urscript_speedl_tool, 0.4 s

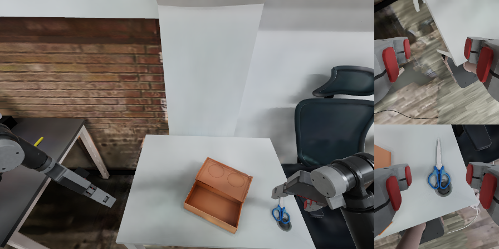R 435 730 329, 10 96 25, 91 1 -41, 106. L -338 693 329, 22 97 13, 85 -12 -52, 106. Base. Camera 845, 1 68 73, 100 -1 0

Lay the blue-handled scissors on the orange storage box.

speedl(in_tool([-0.035, 0.007, 0.112, -0.01, 0.01, 0.00]), a=5) # right
rq_move(0) # right
speedl(in_tool([0.000, 0.000, 0.000, 0.00, 0.00, 0.00]), a=5) # left
rq_move(0) # left
set_base([0.000, 0.000, 0.000])
